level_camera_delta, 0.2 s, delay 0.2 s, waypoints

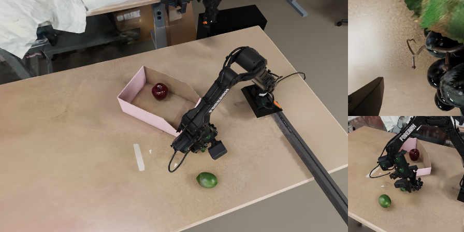R 166 827 385, 46 88 11, -40 9 91, 56. Camera 878, 0 85 52, 100 0 0

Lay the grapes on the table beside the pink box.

R484484508500499500499
